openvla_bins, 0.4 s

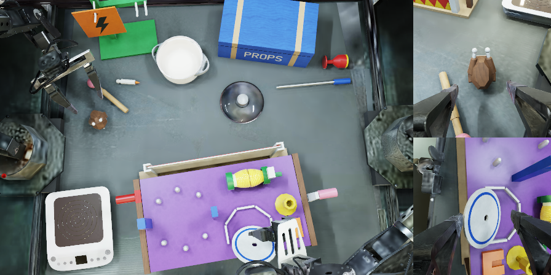R 97 218 729, -56 5 83, -15 -99 -4, 60. L -295 -86 933, 43 82 38, -86 50 -9, 63. Camera 949, -1 -21 -98

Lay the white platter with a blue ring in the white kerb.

129 138 144 124 129 127 254 128 128 128 128 128 128 255
